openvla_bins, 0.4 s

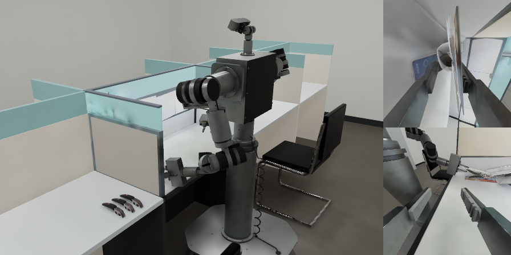R 97 21 2084, -29 59 -75, -95 -6 32, 44. L -172 240 1810, -83 8 55, -23 -95 -21, 26. Camera 906, 0 -94 -34

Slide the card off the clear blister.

128 128 128 128 128 128 143 128 128 128 128 128 128 69
